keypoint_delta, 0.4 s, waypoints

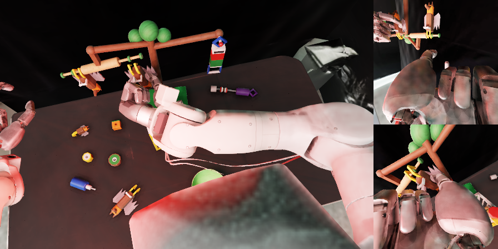R -121 524 343, -14 1 99, 97 -19 14, 20, tips -42 -83 195, -39 -110 196, -23 -78 100, -3 -80 92, 15 -86 82. L -395 484 257, 33 38 86, -70 -51 49, 42, tips -46 77 196, -45 127 197, -19 78 98, 0 79 93, 19 85 82. Camera 806, 0 93 36, 100 0 0

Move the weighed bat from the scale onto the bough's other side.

R500499520517495502478503496t500500500i500500500 L500500500497498502503502498t500500500i500500500
